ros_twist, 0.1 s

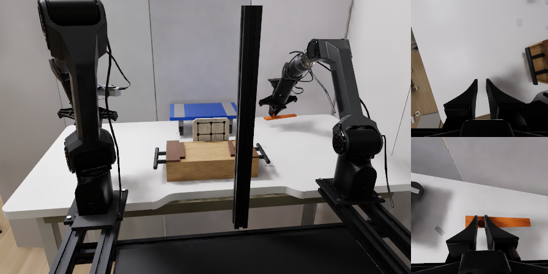R 552 -288 56, 48 10 -87, 21 -98 0, 13. L 227 351 130, 33 -9 -94, -26 -97 0, 17. Camera -617 126 475, 91 -10 -40, -11 -99 0

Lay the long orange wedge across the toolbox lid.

right_twist: {linear: {x: -0.139, y: 0.061, z: 0.025}, angular: {x: 0.01, y: 0.01, z: 0.38}}
right_gripper: {position: 0.000}
left_twist: {linear: {x: 0.000, y: 0.000, z: 0.000}, angular: {x: 0.00, y: 0.00, z: 0.00}}
left_gripper: {position: 0.017}
